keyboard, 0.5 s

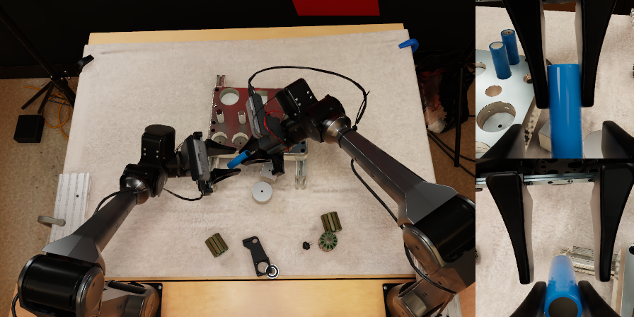R -38 837 337, -77 62 -17, -19 3 98, 18. L -70 852 332, 91 38 18, 19 -1 -98, 44. Camera 987, -6 93 37, 100 7 0

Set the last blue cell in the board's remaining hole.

R> d12 w18 k1 e2 l5 x18 L> a44 r17 s20
